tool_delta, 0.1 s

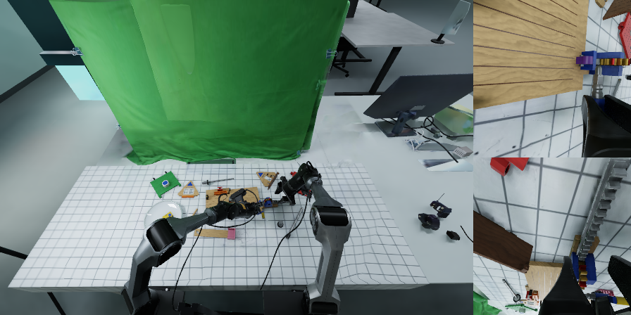R 195 837 466, -39 92 -1, 17 6 -98, 45. L 79 839 399, 57 75 33, 76 -63 11, 15. Camera 899, -1 76 65, 100 1 0

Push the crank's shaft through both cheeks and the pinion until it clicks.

R504503514498497508499 L483527512492501499485
